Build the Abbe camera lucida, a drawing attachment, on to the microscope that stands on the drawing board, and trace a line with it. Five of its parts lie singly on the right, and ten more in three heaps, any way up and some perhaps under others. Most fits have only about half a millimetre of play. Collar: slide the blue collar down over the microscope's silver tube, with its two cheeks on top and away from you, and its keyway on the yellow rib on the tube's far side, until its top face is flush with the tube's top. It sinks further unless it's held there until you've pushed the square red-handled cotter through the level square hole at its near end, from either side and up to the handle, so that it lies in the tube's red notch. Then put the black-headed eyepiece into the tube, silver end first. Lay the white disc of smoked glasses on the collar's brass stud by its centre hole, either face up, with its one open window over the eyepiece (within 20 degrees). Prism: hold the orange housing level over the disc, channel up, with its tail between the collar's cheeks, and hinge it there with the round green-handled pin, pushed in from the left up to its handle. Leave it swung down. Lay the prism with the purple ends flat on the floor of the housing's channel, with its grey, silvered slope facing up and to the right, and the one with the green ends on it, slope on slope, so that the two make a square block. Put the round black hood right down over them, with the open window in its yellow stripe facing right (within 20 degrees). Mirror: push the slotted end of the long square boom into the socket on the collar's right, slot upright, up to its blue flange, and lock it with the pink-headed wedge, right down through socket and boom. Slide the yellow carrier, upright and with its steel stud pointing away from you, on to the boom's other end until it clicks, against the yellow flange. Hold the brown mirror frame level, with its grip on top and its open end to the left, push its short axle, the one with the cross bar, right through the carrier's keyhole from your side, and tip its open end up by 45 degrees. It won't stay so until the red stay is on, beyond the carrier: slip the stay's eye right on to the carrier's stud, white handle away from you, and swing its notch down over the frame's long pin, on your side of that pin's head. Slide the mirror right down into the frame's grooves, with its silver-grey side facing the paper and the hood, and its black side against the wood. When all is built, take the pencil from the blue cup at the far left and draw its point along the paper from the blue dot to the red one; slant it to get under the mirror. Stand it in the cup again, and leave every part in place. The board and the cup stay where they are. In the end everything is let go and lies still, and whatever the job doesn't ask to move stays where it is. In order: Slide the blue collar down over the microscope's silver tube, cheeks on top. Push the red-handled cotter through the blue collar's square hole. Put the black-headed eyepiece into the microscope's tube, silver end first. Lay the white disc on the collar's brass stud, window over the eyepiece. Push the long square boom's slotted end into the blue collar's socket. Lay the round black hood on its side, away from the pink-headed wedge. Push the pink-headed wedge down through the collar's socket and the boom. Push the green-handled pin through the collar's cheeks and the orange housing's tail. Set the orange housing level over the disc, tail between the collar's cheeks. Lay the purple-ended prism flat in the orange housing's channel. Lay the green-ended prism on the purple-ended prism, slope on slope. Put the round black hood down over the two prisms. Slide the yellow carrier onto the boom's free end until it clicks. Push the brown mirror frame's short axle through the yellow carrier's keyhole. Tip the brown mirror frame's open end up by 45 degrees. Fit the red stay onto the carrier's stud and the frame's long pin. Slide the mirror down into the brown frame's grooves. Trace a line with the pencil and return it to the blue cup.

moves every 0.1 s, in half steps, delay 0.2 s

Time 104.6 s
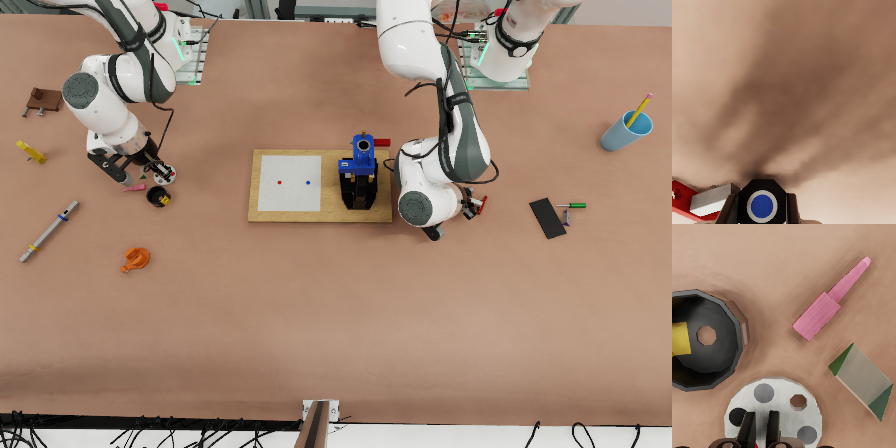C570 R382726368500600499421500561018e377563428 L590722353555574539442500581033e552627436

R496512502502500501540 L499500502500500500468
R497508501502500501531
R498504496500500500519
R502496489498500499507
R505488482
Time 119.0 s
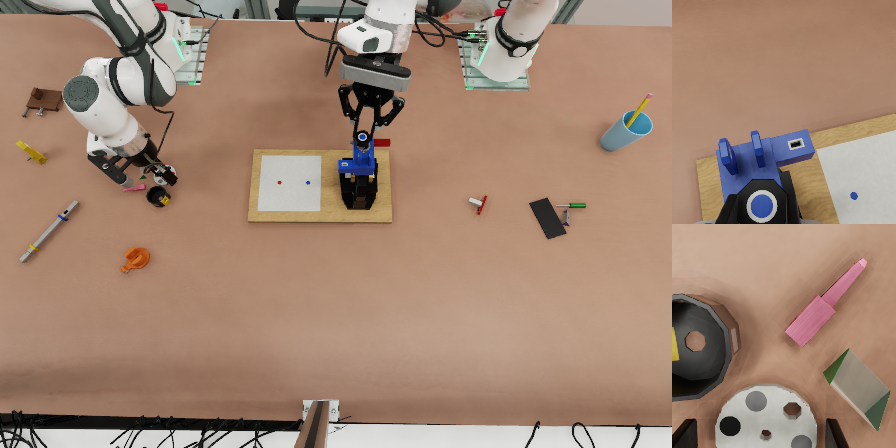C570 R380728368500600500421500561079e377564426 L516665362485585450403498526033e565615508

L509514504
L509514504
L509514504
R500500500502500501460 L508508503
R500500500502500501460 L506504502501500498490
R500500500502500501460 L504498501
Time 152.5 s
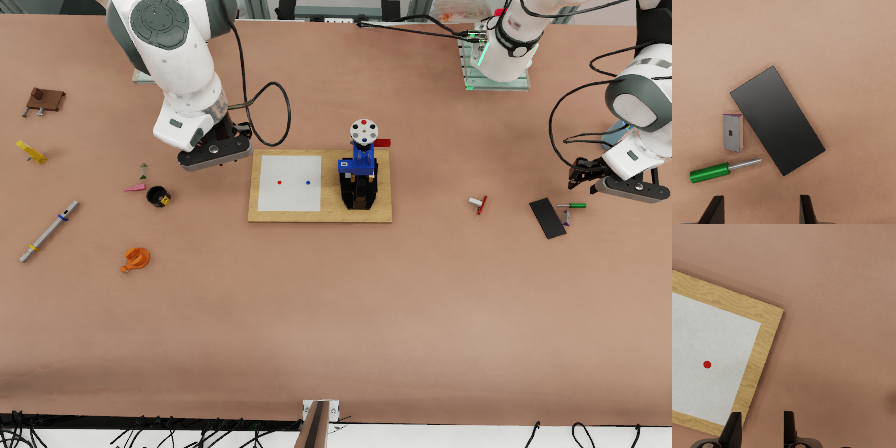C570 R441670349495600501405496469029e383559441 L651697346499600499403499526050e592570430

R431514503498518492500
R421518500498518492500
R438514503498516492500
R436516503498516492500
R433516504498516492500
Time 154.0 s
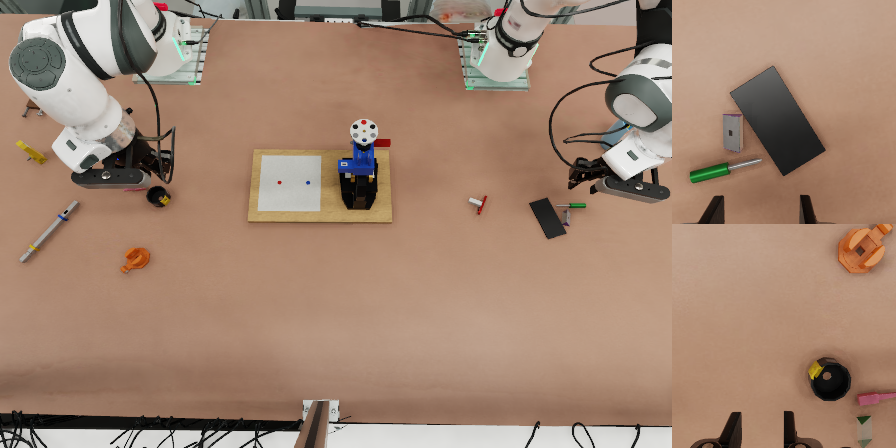C570 R399680344496600503400496497029e373556444 L651697346499600499403499526050e592570430

R433518504496512495500
R430520504496514495500
R420522502496516495500
R438520503496512495500
R435524500496512495500
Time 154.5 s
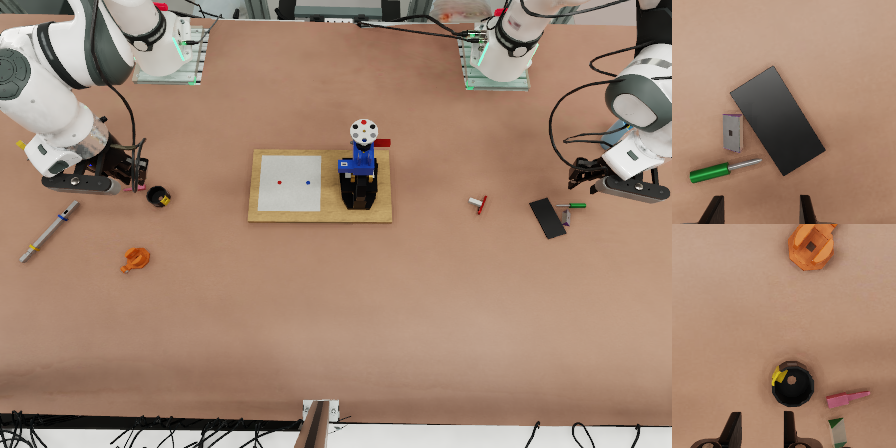C570 R385683343497600503400496507029e370557443 L651697346499600499403499526050e592570430

R435528498496512495500
R422534494496514495500
R438530495496512495500
R438534493496512495500
R436536492496514495500
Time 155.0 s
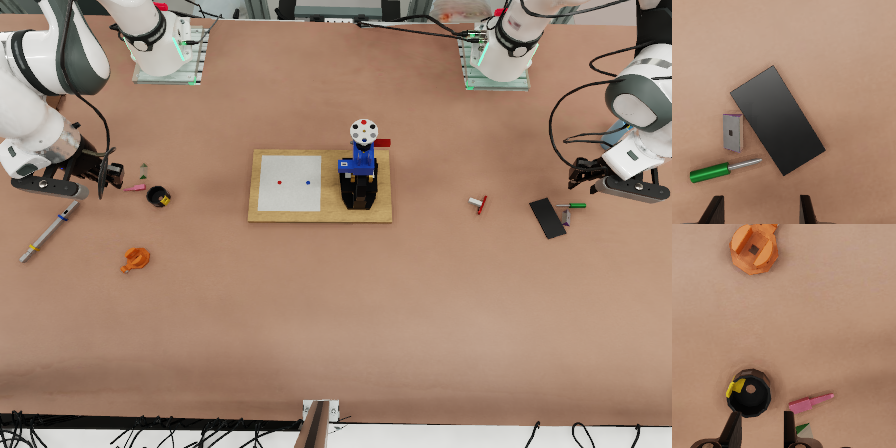C570 R371686342497600502401496515029e368557442 L651697346499600499403499526050e592570430

R427540490496516495500
R443536491496514495500
R437536490496514495500
R435538486496514495500
R423540483496516495500
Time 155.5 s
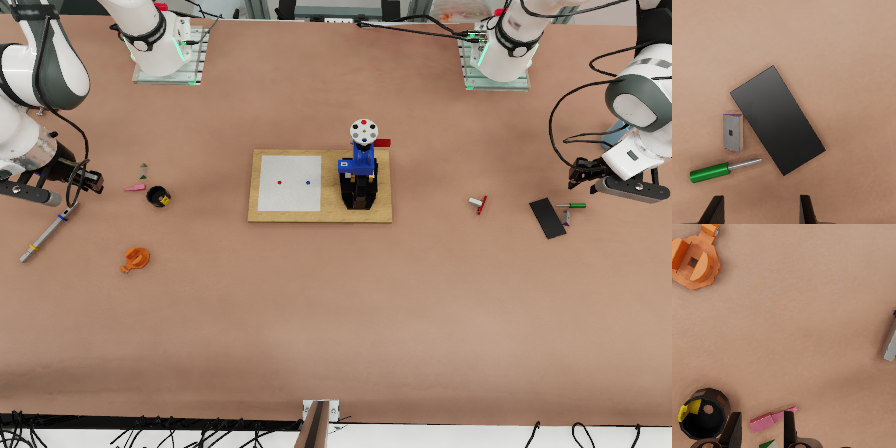C570 R358691342497600502403496524029e367558438 L651697346499600499403499526050e592570430

R438532481495514497500
R433534478495514497500
R431538474495514497500
R421542472497516498500
R435536474497514498500
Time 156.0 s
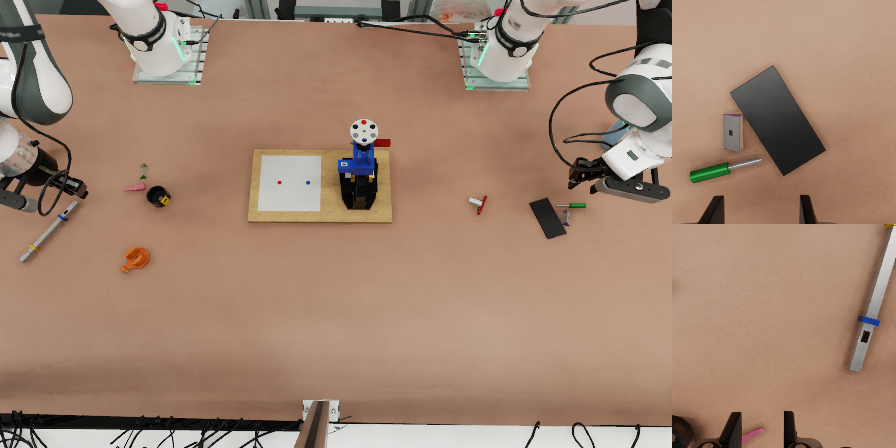C570 R345697341498600502405498532029e366560433 L651697346499600499403499526050e592570430

R432538472496514499500
R430540468496514499500
R419544466496516499500
R435536472496514499500
R433538470496514499500
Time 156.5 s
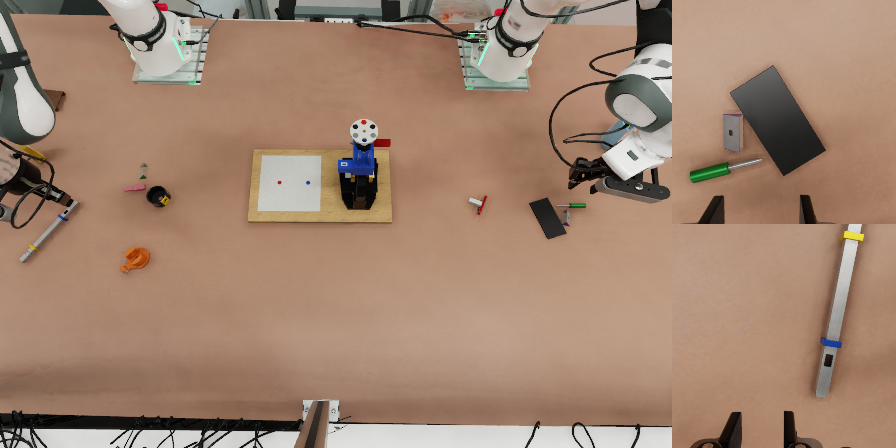C570 R333702338499600502409498541029e365564426 L651697346499600499403499526050e592570430

R439536469496512499500
R440534470496512499500
R443532470496510499500
R456526476496508499500
R465522477496508499500
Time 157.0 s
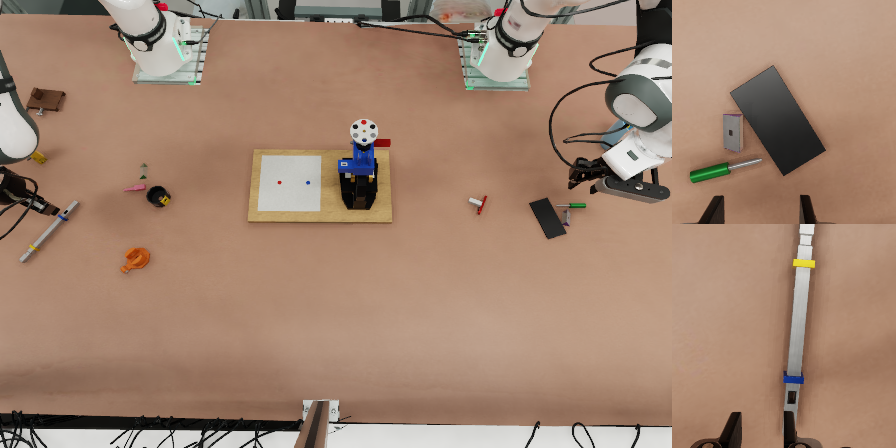C570 R322708335499600502412498548029e363568418 L651697346499600499403499526050e592570430

R473518480496506499500
R477516480496506499500
R478516483497506498500
R478516483497506498500
R478516486497506498500
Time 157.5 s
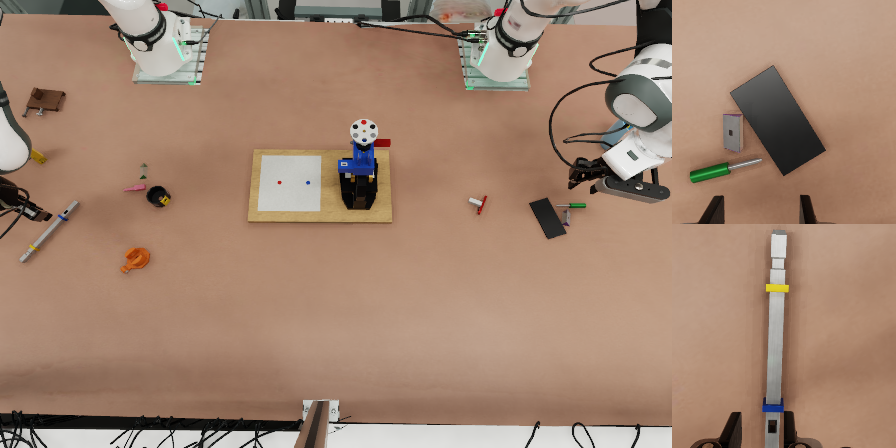C570 R316711333498600502414497551029e361572414 L651697346499600499403499526050e592570430

R478516486497504498500
R484514487497504498500
R491510489
R494508491
R497506493
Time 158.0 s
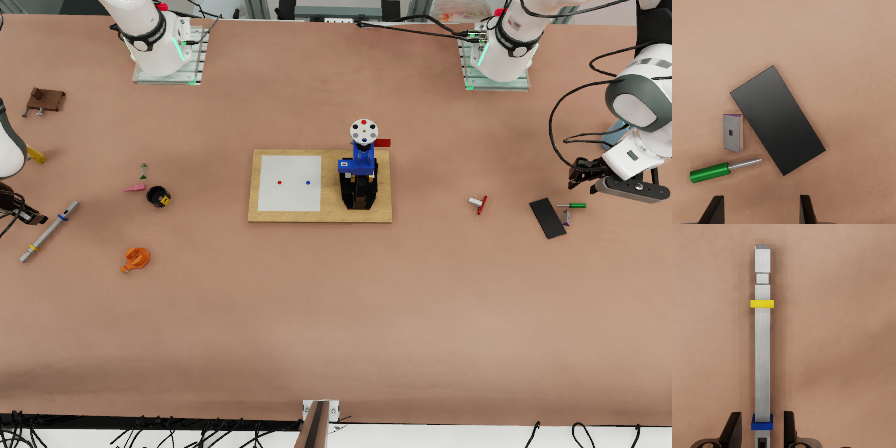C570 R313712331498600502415497553029e361574412 L651697346499600499403499526050e592570430

R497506493
R497506493
R496506495
R496504495
R498502496
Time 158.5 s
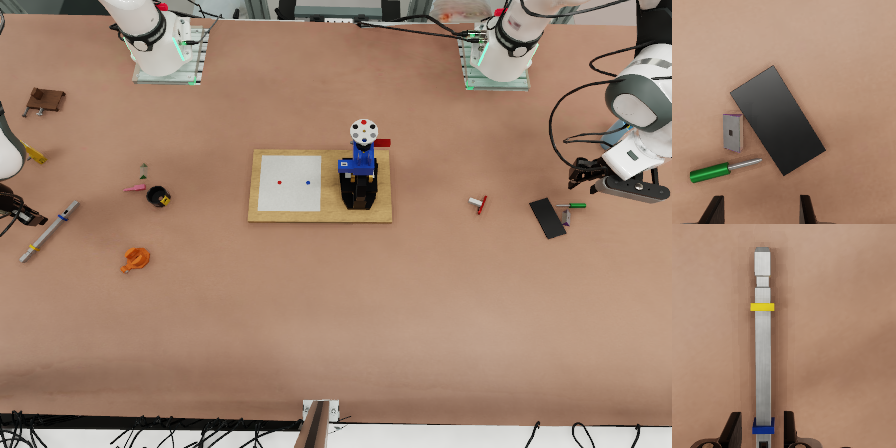C570 R313713331499600502416498554029e360574411 L651697346499600499403499526050e592570430

hold
hold
hold
hold
hold
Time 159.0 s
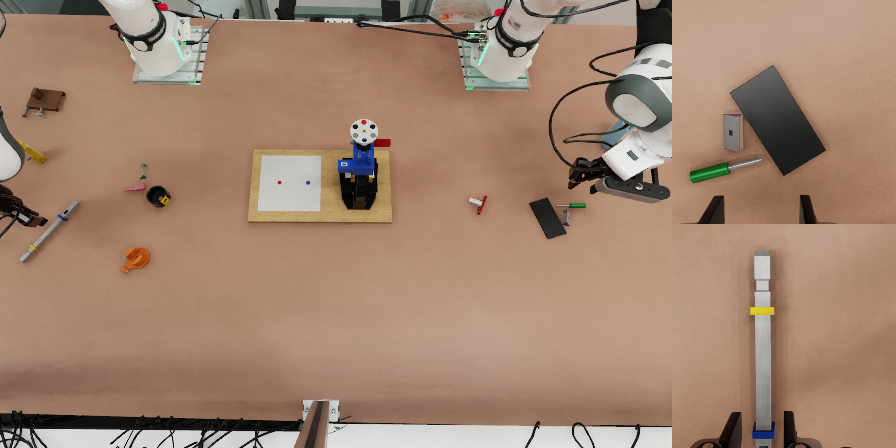C570 R312713330499600501416499554029e360575411 L651697346499600499403499526050e592570430

hold
R502510501
R503518502
R503532502
R505540503
R502542504
R501540503
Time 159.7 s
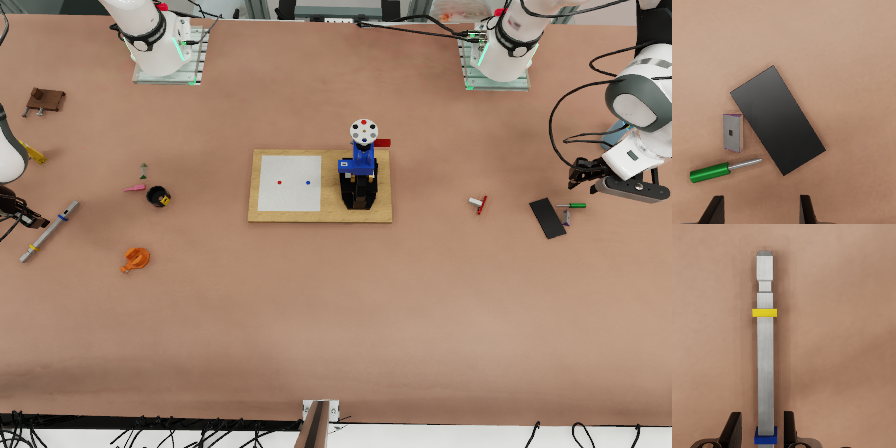C570 R313715330499600501416499554029e360576409 L651697346499600499403499526050e592570430

R499528502
R499520502
R498516499
R499516497
R499512497
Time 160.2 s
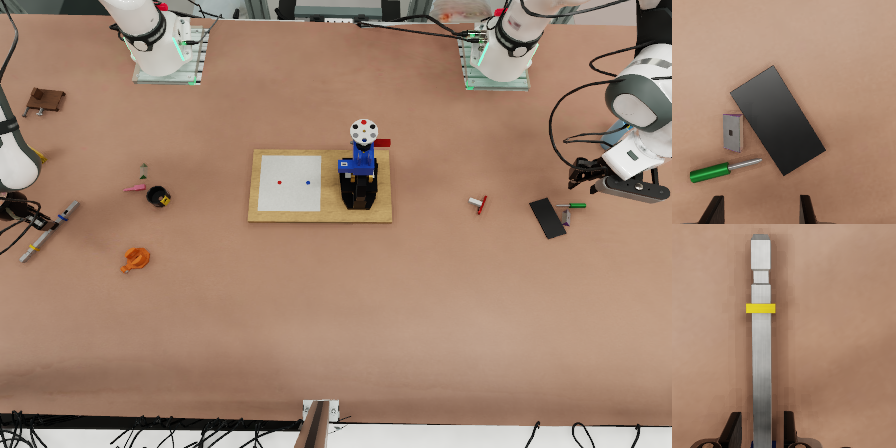C570 R313722331499600501416498554029e360579406 L651697346499600499403499526050e592570430

R499514497
R499516497
R499514497
R498510496
R498506496
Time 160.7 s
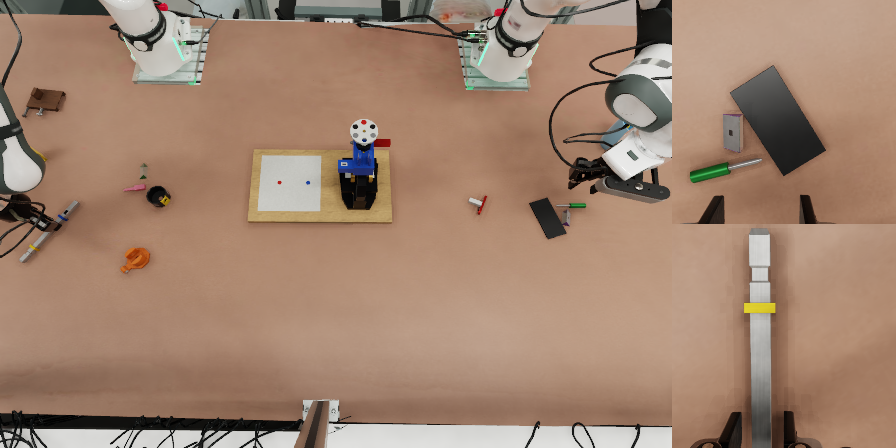C570 R313725331499600501416499554029e360580405 L651697346499600499403499526050e592570430

R498502496
hold
hold
hold
R501500498498500499470
R500500500501500498470
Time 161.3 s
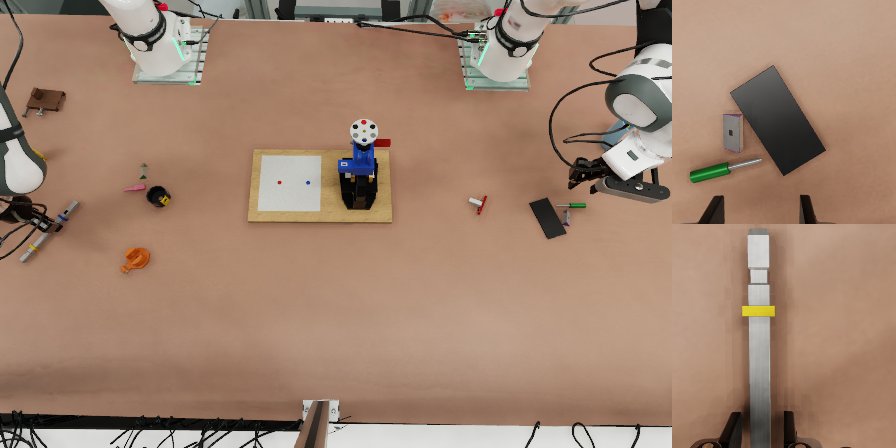C570 R313726330499600501416499554029e359581404 L651697346499600499403499526050e592570430

R500500500500500500471
R500500500500500500485
R502500501500500500488
R502500501500500500488
R502500501500500500488
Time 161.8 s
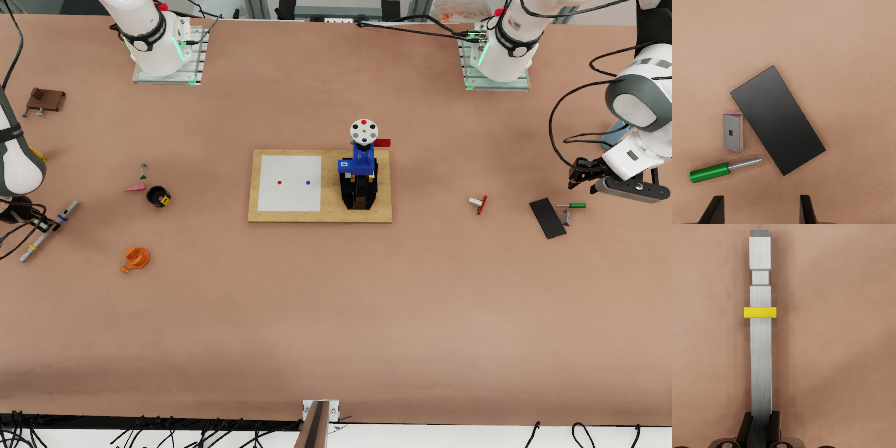C570 R313726330499600500416499554012e359580405 L651697346499600499403499526050e592570430

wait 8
R502492501
R502484501
R502468501
R502450501
R503434502501506498490
R504422508501510498490
R505430515503522499490
R508442520503532502490
R513462528505542503490
R517478533506546502490
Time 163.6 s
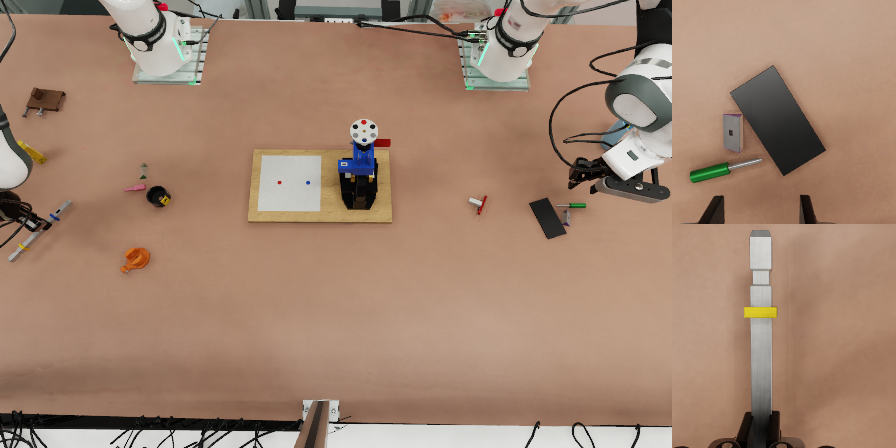C570 R313718328501600498419502559012e359577408 L651697346499600499403499526050e592570430

R517488535506550502490
R517490535504552501490
R517490533503556499490
R518488531502556501490
R517488528502556501490
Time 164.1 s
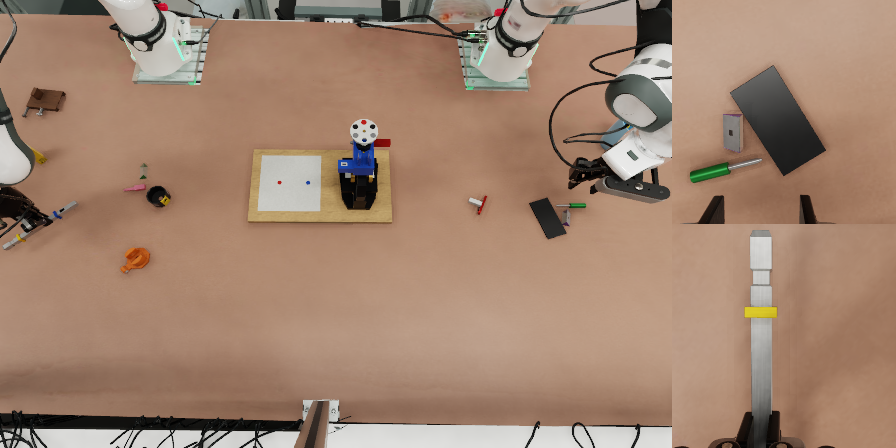C570 R315717331500600500439500580012e362576409 L651697346499600499403499526050e592570430

R518488527500556500490
R518490524499556502490
R515492524499556502490
R512494522499554502490
R511496519499552502490
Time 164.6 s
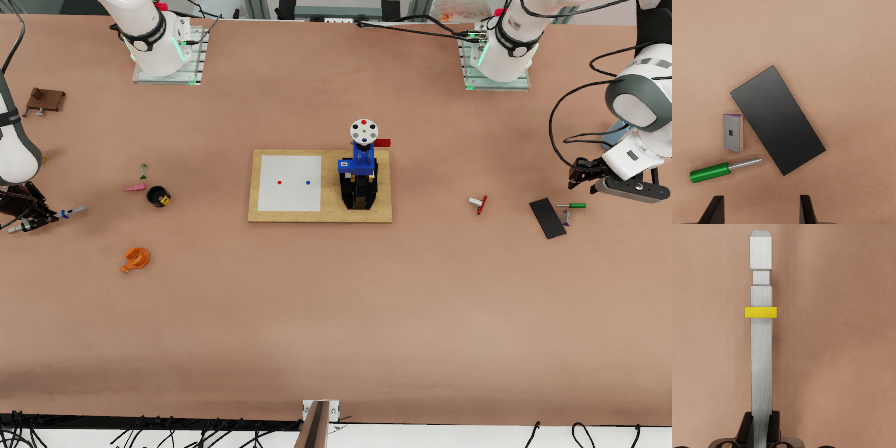C570 R318718334500600501470499595012e365575409 L651697346499600499403499526050e592570430

R508496517499546502490
R506496516499540502490
R501494513499528502490
R500492512499516504490
R499490509499510504490
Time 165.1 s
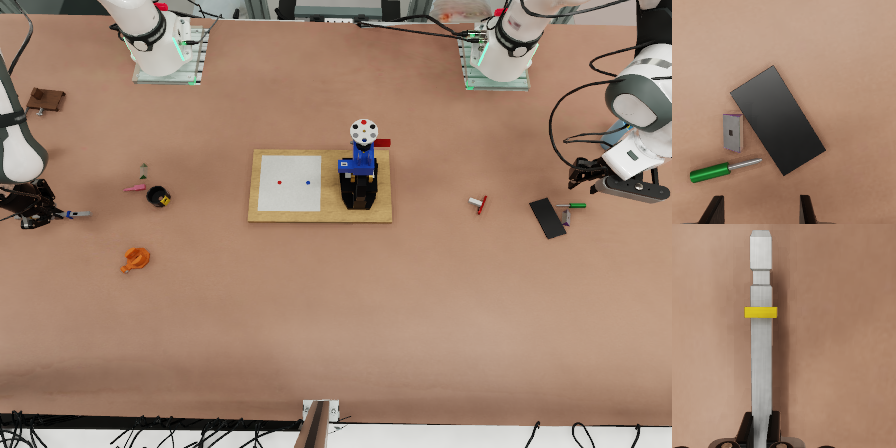C570 R320719335501600501497499600012e367575409 L651697346499600499403499526050e592570430

R499490509499508504490
R500490507501506503490
R497490508
R500492507
R501494506
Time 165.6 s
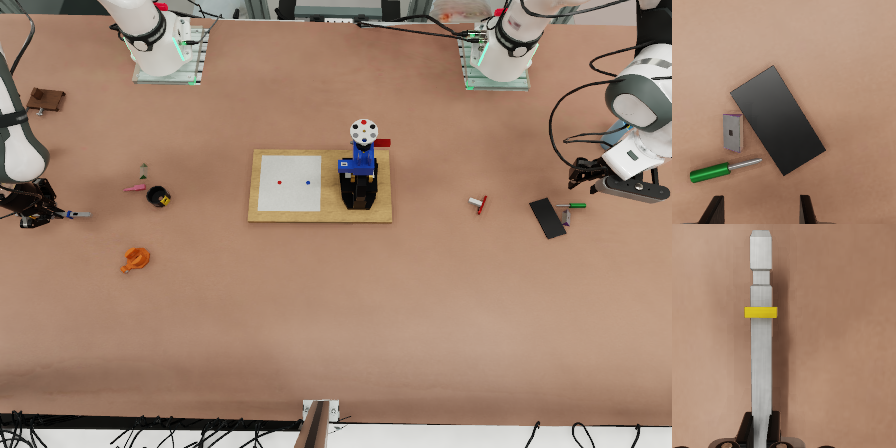C570 R319719336500600501502499600012e368575410 L651697346499600499403499526050e592570430

R502494504
R503494502
R502494501
R502496501
hold
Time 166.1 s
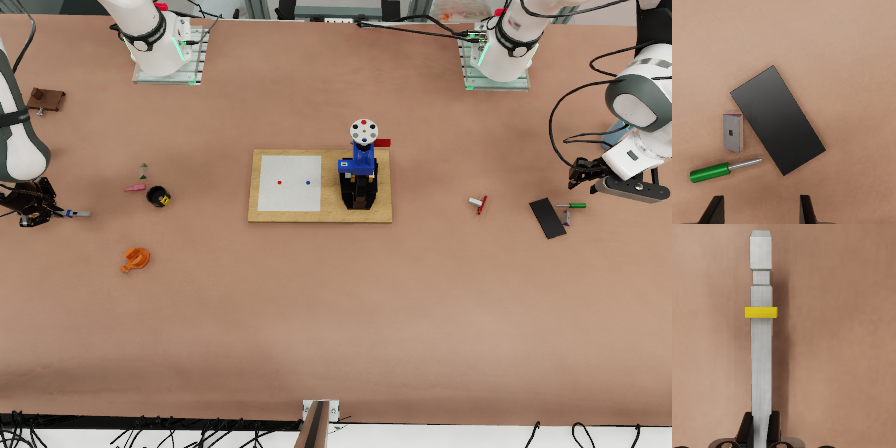C570 R319719337500600501503499600012e369575410 L651697346499600499403499526050e592570430

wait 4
R498510499
R498518499
R497526498
R497532498501500503490
R495536497
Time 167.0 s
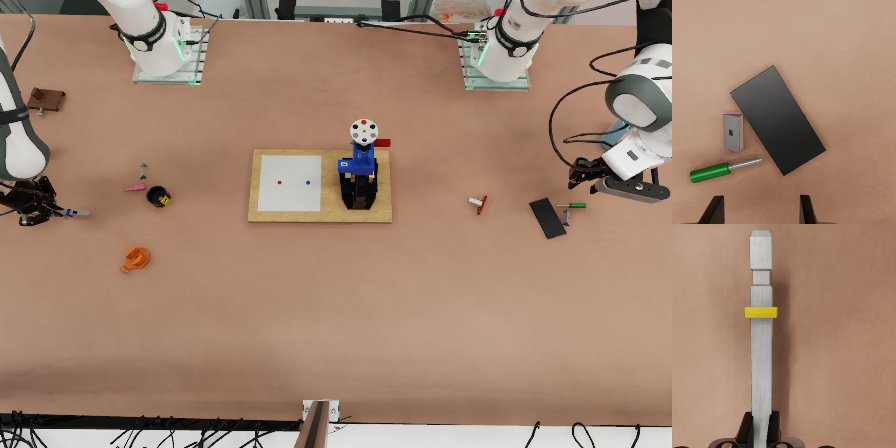C570 R320718337500600501503499600012e369574410 L651697346499600499403499526050e592570430

R493536496
R494536494
R496536492
R494532491
R494530491
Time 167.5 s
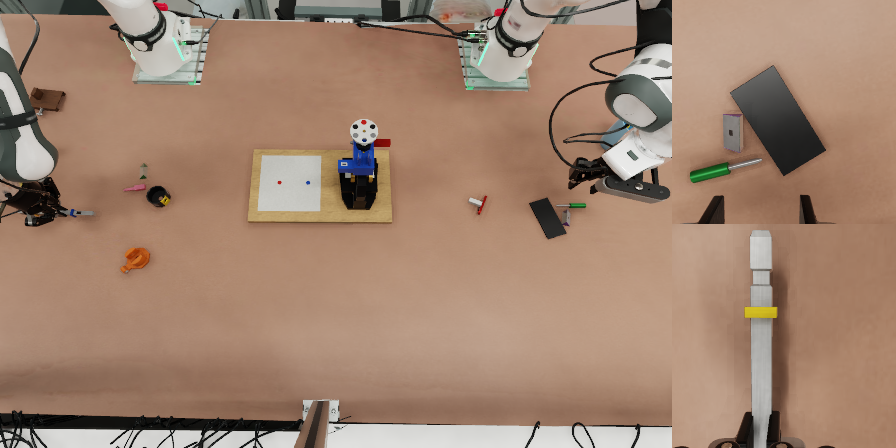C570 R320721338498600501503499600012e369576409 L651697346499600499403499526050e592570430

R493528488
R493524488
R494520487
R494518487
R494518487
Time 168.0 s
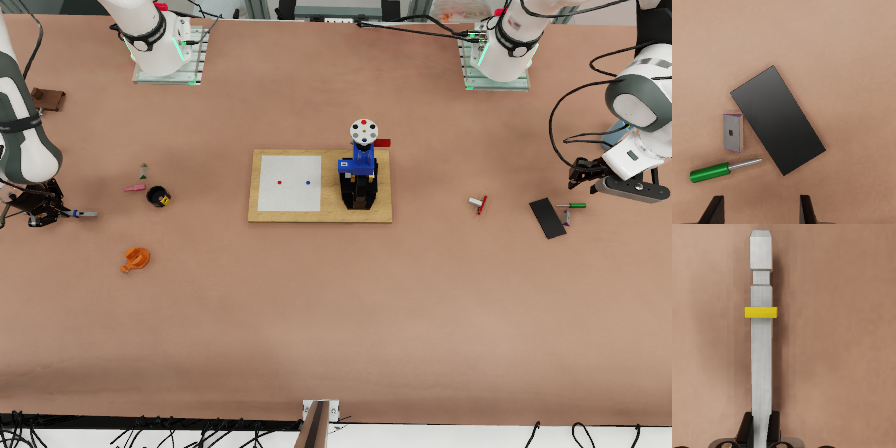C570 R320724338498600502503498600012e369577408 L651697346499600499403499526050e592570430

R494518487
R493516488
R493512488
R494508491
R499502494
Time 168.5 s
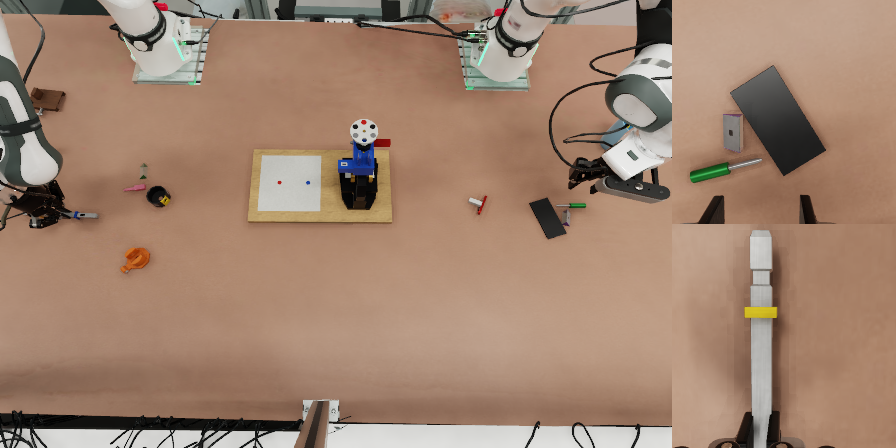C570 R320725338499600501504499600012e369578407 L651697346499600499403499526050e592570430

hold
R502500504
R504500505
R504500505
R504500505
R504500505
R504500505
R504500505
R504500505
R504500505500500500516
R504500505500500500516
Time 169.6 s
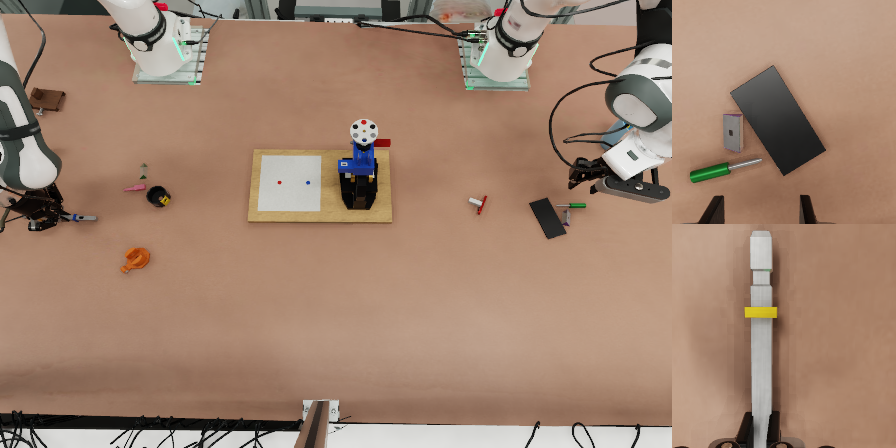C570 R319726336498600501503499600012e369579406 L651697346499600499403499526050e592570430

R504500505500500500516
R502500504500500500509
hold
R498496499
R497496498
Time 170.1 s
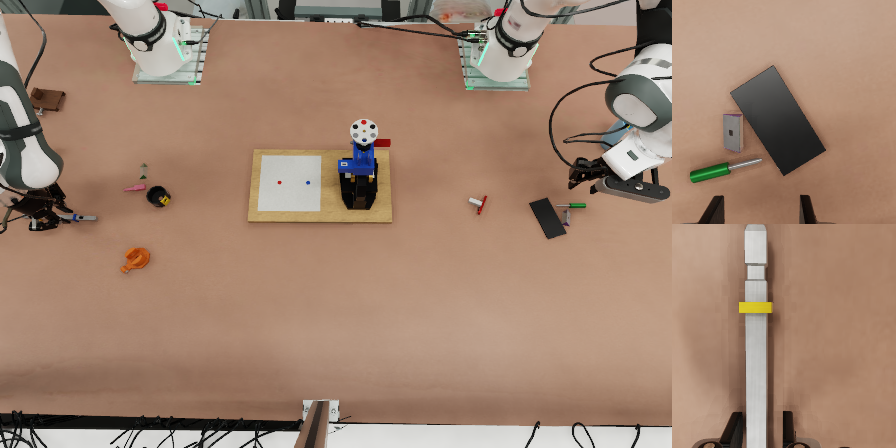C570 R320726337499600501503499600028e369579406 L651697346499600499403499526050e592570430

R497496498
R497496498
R497496498
R498496499
R498486499
R498476499
R499458497
R503444499500496500500
R507436504504490498500
R506432509505482496500
R504444512508472496500
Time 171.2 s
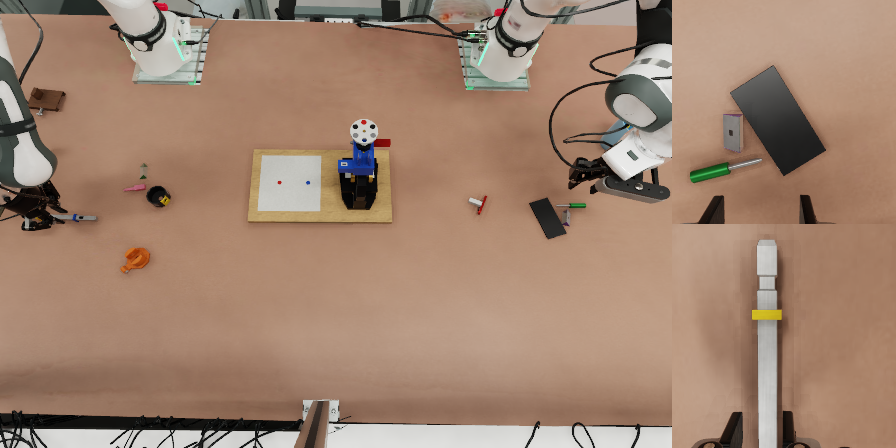C570 R319722335499600499504501600028e369577408 L651697346499600499403499526050e592570430

R498458513509462494500
R496476514510456492500
R491488511508450491500
R487494506508448491500
R486494503508448488500
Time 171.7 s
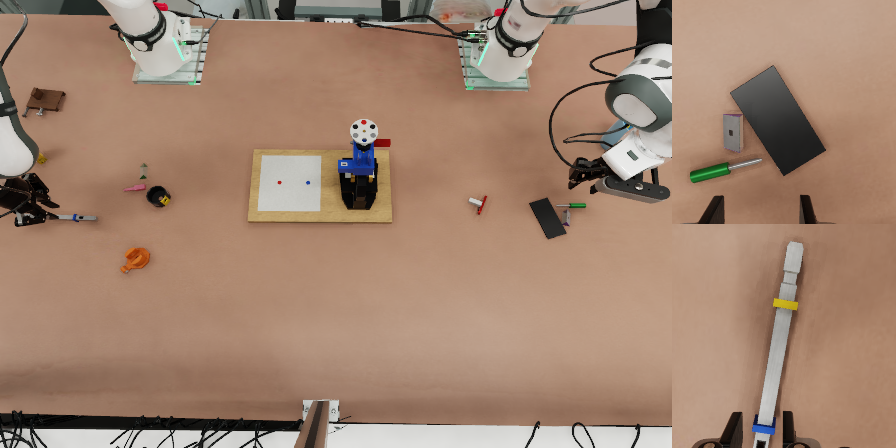C570 R320714336503600501484499599028e367573412 L651697346499600499403499526050e592570430

R486494500508448488500
R485494497505448489500
R485496497505448489500
R484500499505448489500
R484502499503446488500
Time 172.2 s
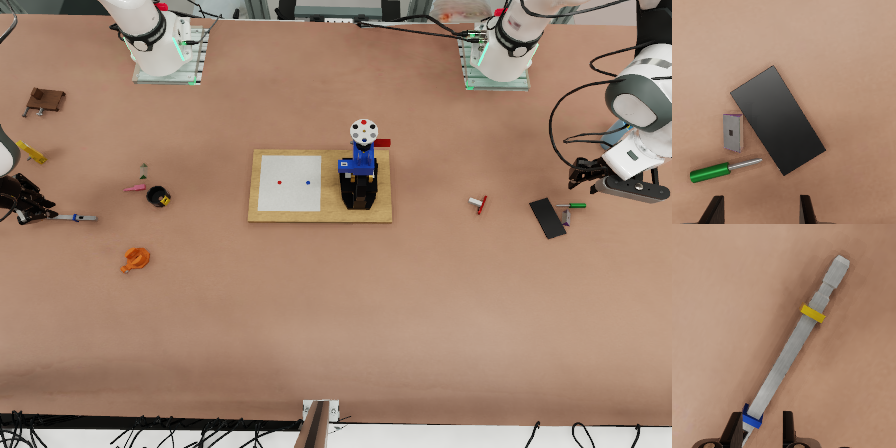C570 R319713336511599504453501588028e363573412 L651697346499600499403499526050e592570430

R482504498502446489500
R481506500502448489500
R481508500500448488500
R481508500500448488500
R479508498499448487500
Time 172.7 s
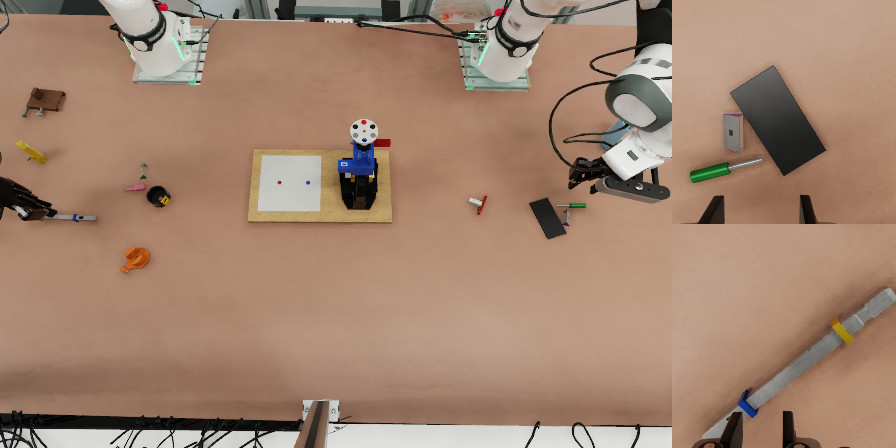C570 R319712336518598506427510568028e358574412 L651697346499600499403499526050e592570430

R479508498499450487500
R482508498497450486500
R482508498495450485500
R482508498495450485500
R485508497498466489500
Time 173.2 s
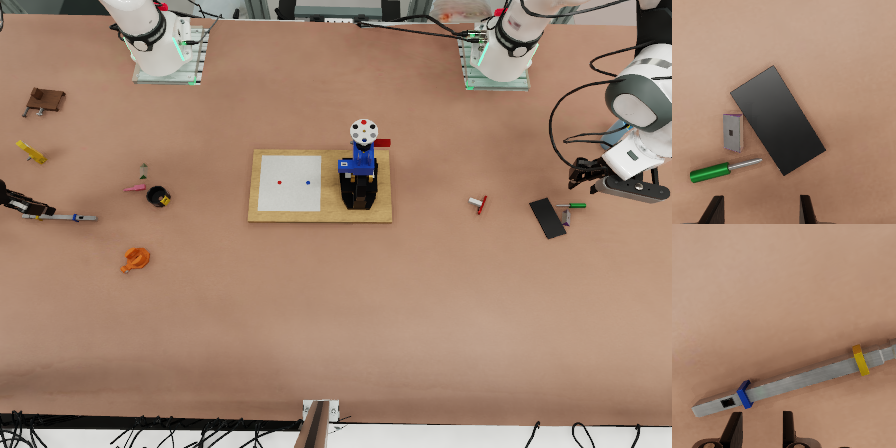C570 R318712336526596508411520540028e354575411 L651697346499600499403499526050e592570430

R487508498501480496500
R489510498504490498500
R494510498504494501500
R491508499506496502500
R491508499506498502500
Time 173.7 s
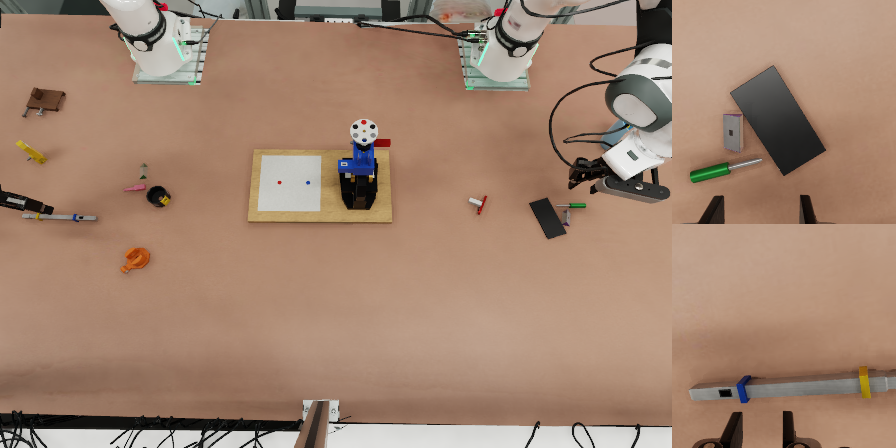C570 R317712336529595508407527523028e351577410 L651697346499600499403499526050e592570430

R487508501506498502500
R489506502
R492504502
hold
hold
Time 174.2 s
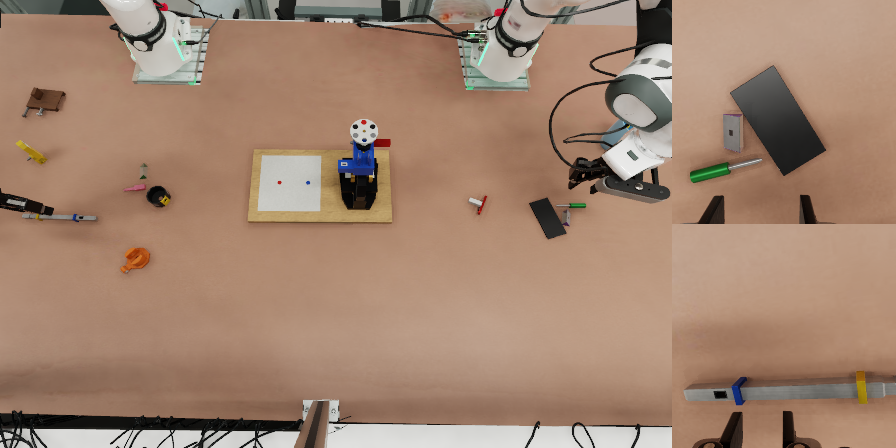C570 R316713336529595511406527522028e350578409 L651697346499600499403499526050e592570430

R504496501
R504496501
R503496502
R502496501
R501496503
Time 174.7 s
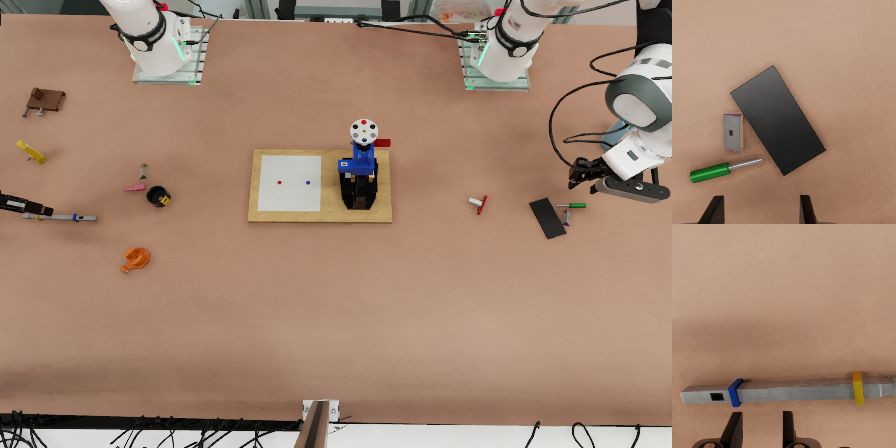C570 R316713336529595511406526523028e349578409 L651697346499600499403499526050e592570430

R501496503
R501496503
R501496503
R501496503494486494500
R499496502491472489500
R496496502485460483500
R494498498482454481500
R493500496480454480500
R494502494478454478500
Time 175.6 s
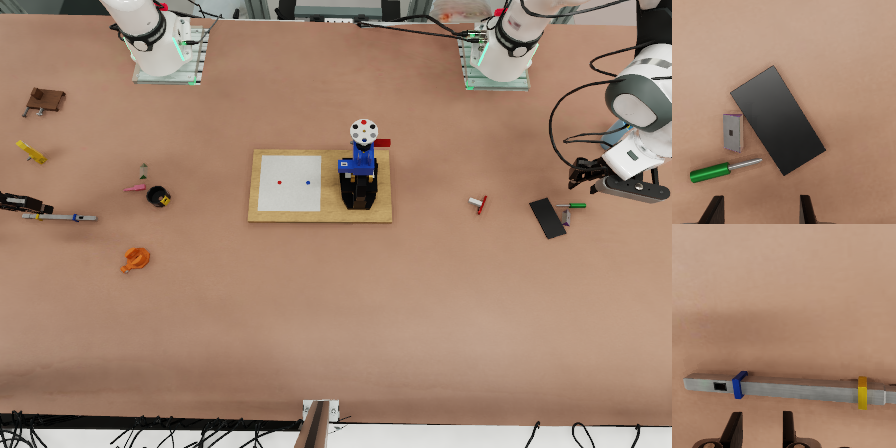C570 R316713337531594512405530509028e348578409 L651697346499600499403499526050e592570430

R497504491478454478500
R498508489475454479500
R497510486474454478500
R497512486474454478500
R498514484472456477500
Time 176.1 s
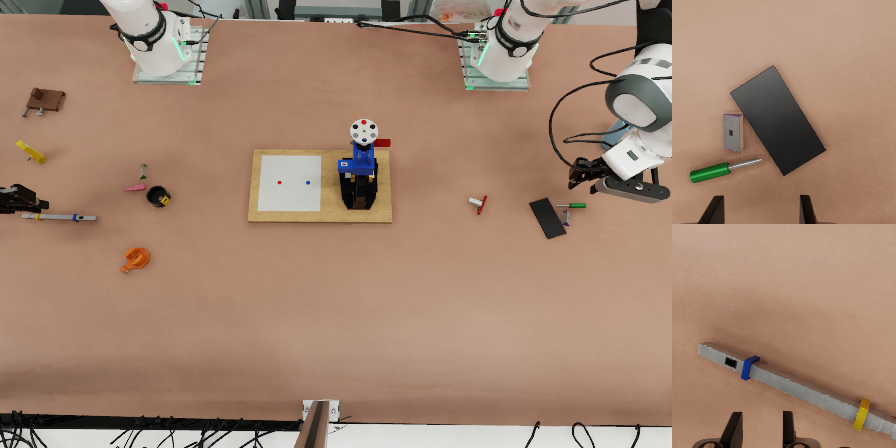C570 R315711338538592512411540478028e344579410 L651697346499600499403499526050e592570430

R497514483470456476500
R498514482469458477500
R500512481468460476500
R503512478466460475500
R504512479465460477500
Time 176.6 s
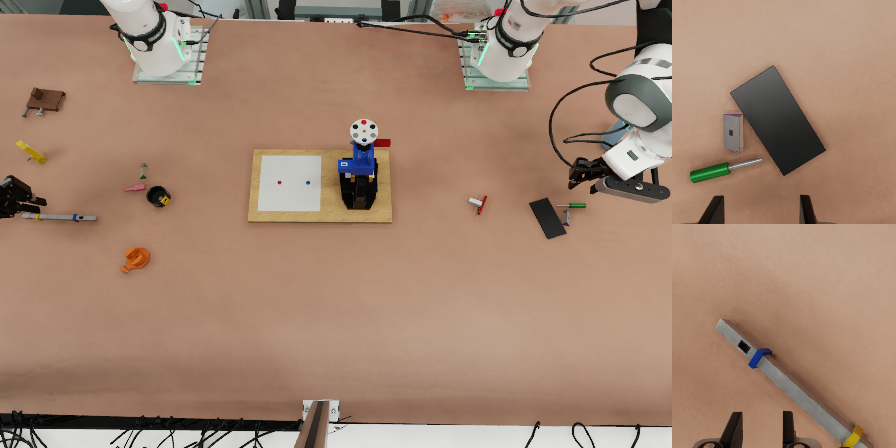C570 R313711339544589511427543447028e339580411 L651697346499600499403499526050e592570430

R503512478463462476500
R503512478462462477500
R503512478462462477500
R504512479462462477500
R504512479459464478500
